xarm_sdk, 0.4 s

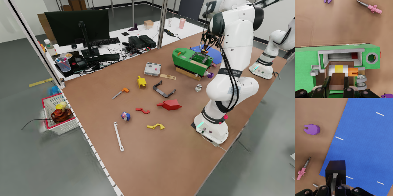R 449 -336 237, 0 0 -100, 25 -97 0, 8. L 432 -19 251, -4 0 -100, -98 -19 4, 24. Camera -50 1170 752, 47 -48 -74, -66 -75 7
right.set_servo_cartesian([449.3, -336.4, 237.2, -179.9, -0.1, 14.3])
right.set_gripper_position(81)
left.set_servo_cartesian([432.2, -18.8, 251.4, 177.6, 0.4, -79.2])
left.set_gripper_position(234)

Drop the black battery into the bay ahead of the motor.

right.set_servo_cartesian([451.2, -335.6, 236.3, -180.1, -0.1, 14.3])
right.set_gripper_position(0)
left.set_servo_cartesian([443.0, -26.8, 246.9, 179.8, 0.4, -76.4])
left.set_gripper_position(0)
